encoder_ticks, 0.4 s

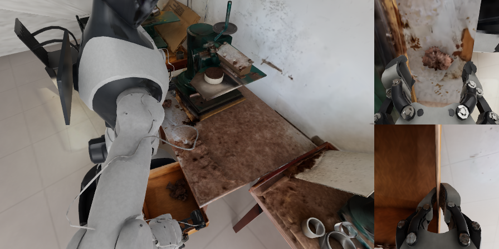R joints -12 19 -60 -111 -20 10 1, 43 -450 -74, 25 6 -97, 8 -100 -4, 5. L joints 73 6 -29 -132 62 -22 -16, 169 264 60, 7 -42 -91, -100 -10 -3, 92. Camera 22 -578 822, 20 61 -77, 95 -32 0
1913,2266,1369,781,1821,2160,2058,5,2881,2117,1720,544,2756,1794,1862,92

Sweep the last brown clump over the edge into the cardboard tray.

1913,2266,1369,781,1821,2160,2058,0,2897,2053,1733,594,2793,1799,1856,93
